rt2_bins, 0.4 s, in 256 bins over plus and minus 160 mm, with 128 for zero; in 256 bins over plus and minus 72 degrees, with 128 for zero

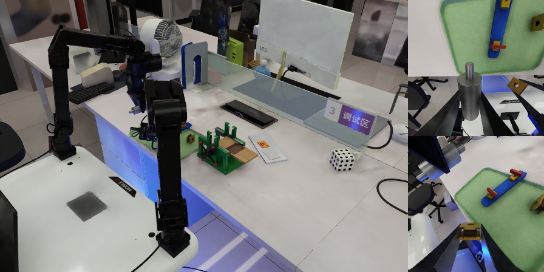R 237 65 80, 38 70 -60, 71 -64 -30, 32. L 284 186 130, -2 0 -100, -11 -99 0, 30. Camera -377 -765 754, 61 57 -55, 68 -73 0

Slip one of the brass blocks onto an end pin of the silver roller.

0 98 167 148 176 158 109 255 128 128 128 128 128 128 255
